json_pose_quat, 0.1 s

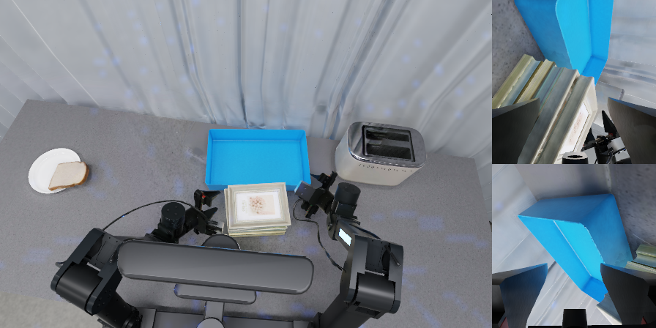R 447 -242 121, 74 38 -56, -68 40 -62, 59. L 358 61 131, 68 -59 -44, 45 -13 88, 72. Camera 71 -45 1000, 44 2 -90, 7 -100 2
{"right": {"position": [0.447, -0.242, 0.121], "rotation": [0.463, -0.542, 0.696, -0.084], "gripper": 0.059}, "left": {"position": [0.358, 0.061, 0.131], "rotation": [0.501, 0.732, 0.429, 0.172], "gripper": 0.072}}

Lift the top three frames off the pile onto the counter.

{"right": {"position": [0.416, -0.217, 0.139], "rotation": [0.516, -0.702, 0.482, -0.094], "gripper": 0.067}, "left": {"position": [0.361, 0.055, 0.123], "rotation": [0.501, 0.729, 0.430, 0.177]}}
